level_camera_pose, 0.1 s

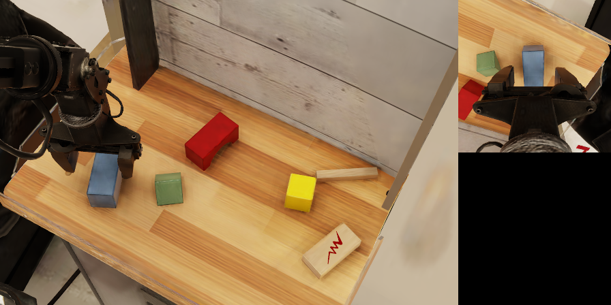R -139 590 336, 0 100 1, -100 0 10, 52. Camera 645, 0 86 51, 100 0 0
R465648334500600501400500510052

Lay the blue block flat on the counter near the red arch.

R465648334500600500400500510052
